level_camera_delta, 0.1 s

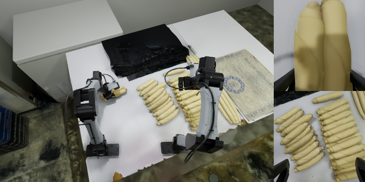R 279 674 419, -4 88 47, 100 0 7, 98. L -177 958 517, 43 88 22, 43 2 -90, 65. Camera 985, 0 87 49, 100 0 0

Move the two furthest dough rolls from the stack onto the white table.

R500500500 L504507494497500496498
